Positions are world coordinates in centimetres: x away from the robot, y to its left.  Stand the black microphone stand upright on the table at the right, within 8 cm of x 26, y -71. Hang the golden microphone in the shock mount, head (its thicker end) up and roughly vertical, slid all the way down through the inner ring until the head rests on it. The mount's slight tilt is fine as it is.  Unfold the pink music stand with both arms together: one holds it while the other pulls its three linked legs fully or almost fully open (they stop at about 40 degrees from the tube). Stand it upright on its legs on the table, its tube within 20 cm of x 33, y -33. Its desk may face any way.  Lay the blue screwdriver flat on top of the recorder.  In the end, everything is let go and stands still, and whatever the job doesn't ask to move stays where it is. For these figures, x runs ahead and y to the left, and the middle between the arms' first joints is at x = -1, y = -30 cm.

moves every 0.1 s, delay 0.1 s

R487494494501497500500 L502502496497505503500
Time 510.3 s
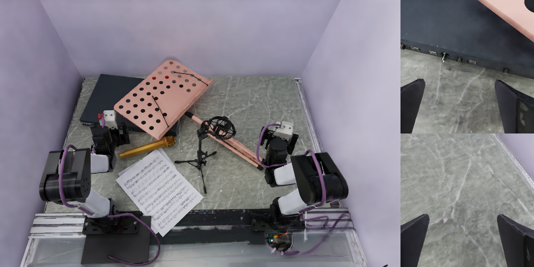C560 R585723380535519592594490467086 L411729384486541590599505513086

R475488488501495501500 L503503493493509505500
R470484485502494501500 L504504491492511506500
R469480483503495502500 L505501492491515507500
R473486480500496501500 L507497495492517508500
R477494479498497501500 L508496498493517507500
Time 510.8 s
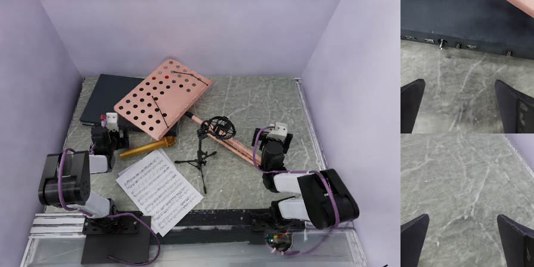C560 R572715376523514596597493478086 L411734380492551586599512503086

R476494476498497501488 L509492501494519507492
R477495475498497500488 L509491502494520506492
R478497475498497500491 L508490502495519506494
R479496475499497500490 L509488501495521505493
R480496474499497500491 L511488500495522505494
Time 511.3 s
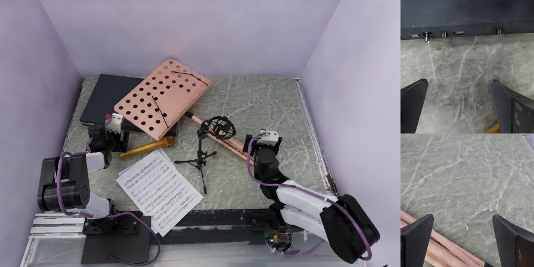C560 R559709368510512599599496490072 L413735378503560580597518483077

R481496475499498499493 L511487500496521504495
R480494475500497500490 L513485499497522503494
R479492476501498500490 L514485497497523503494
R481489479501498500493 L513484498497522502500
R479486479502498501490 L514481495498523502494
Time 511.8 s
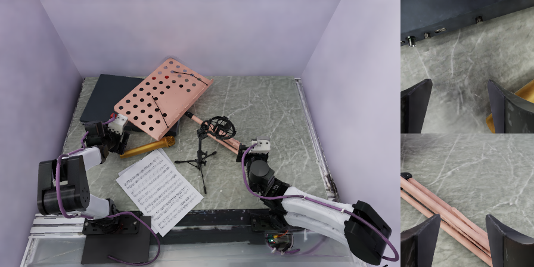C560 R546707357496511599600496505057 L416734376517567572590519461068

R477480480503498502491 L515479492498524501494
R476476483504499504493 L515480490498522501495
R473473483504498505491 L517479486499523501494
R473475483504499504491 L519480482498524500494
R474477484504499504494 L519481481499523500500
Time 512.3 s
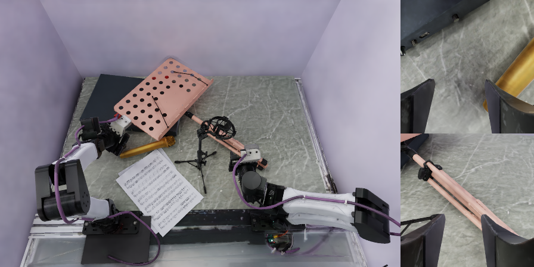C560 R535703349485509599599494515041 L419730372530572563578520441058

R470476484504498505500 L520482480499523500500
R468473485504499507500 L522485478499524500500
R469472486504499507500 L522487479499523499500
R465472487504498507500 L523491480499523499500
R467473490503498507500 L524493482500523498500
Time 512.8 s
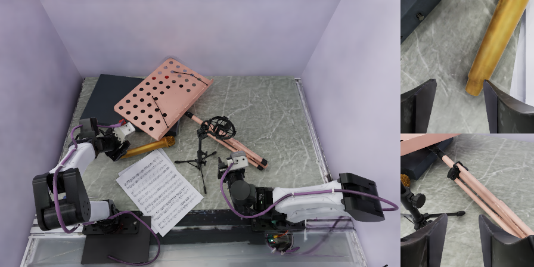C560 R522700341476506597597493524040 L424729364540576552562519424057

R467473492503498507500 L523494484500522498500
R476475495502499507500 L520492490501518497500
R479478499502500506500 L519493494501516497500
R482481501502500505500 L518493498501515497500
R480481502502500504500 L518494500501514497500
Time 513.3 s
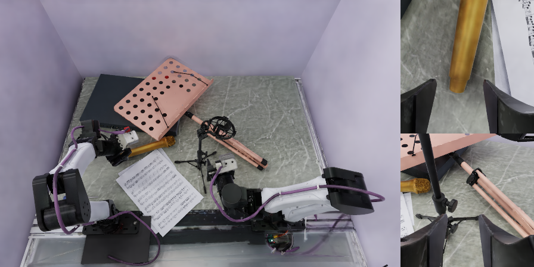C560 R513697339472504596596495528040 L427730360547578543548518414057

R481482503502499504500 L517495500500512496500
R482482503502499505500 L515495499500511496500
R483483502502498505500 L514494500500510495500
R484484502501498504500 L514494500500509495500
R484484503501499504500 L515494500500509495500
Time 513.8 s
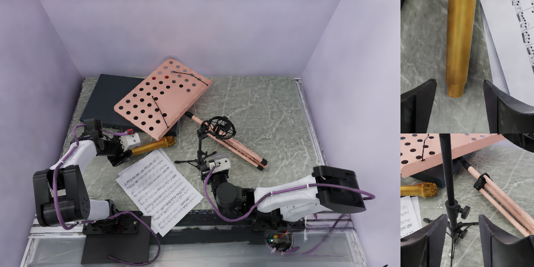C560 R508695339470502595595495530040 L428731359549579538540518410057

R484483503501499504500 L515494500500509495500
R487486503501499503500 L514493500500508495500
R491488503501500503500 L513492501501506495500
R494488503501500504500 L513492501501505495500
R495488503501501504500 L512491501501504494500
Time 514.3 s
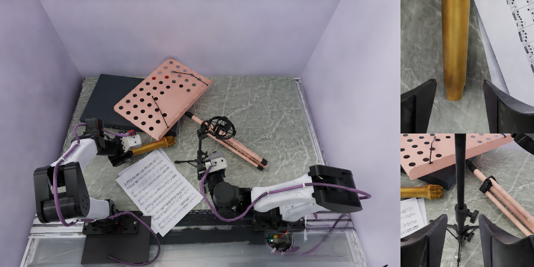C560 R505694339468502595595495532040 L429732359550579535536518408057

R495488503501501503500 L512491501501504494500
R495489503 L511491501501504494500
R496490503 L511492501500504495500
R496489503500501503500 L511492501500504495500
R496489503500501503500 L511492501500504495500
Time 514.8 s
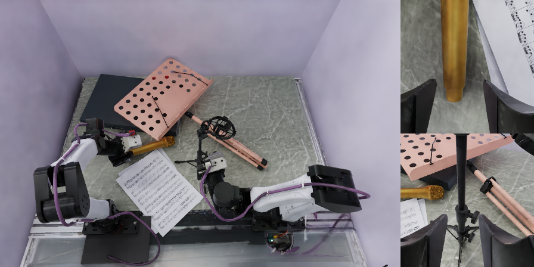C560 R505694339468501595595495532040 L430732359551579535535518408057

R496489503500501503500 L511492501500503495500
R496489503500501503500 L511492501500503495500
R496489503500501503500 L511492501500503495500
R496489503500501503500 L510492501500503495500
R496489503500501503500 L510492501500503495500
R496489503500501503500 L509492501500503495500
R496490503 L508494500500503495500
R498495502 L508494500500503495500
L508495500500502496500
L507495500500502496500
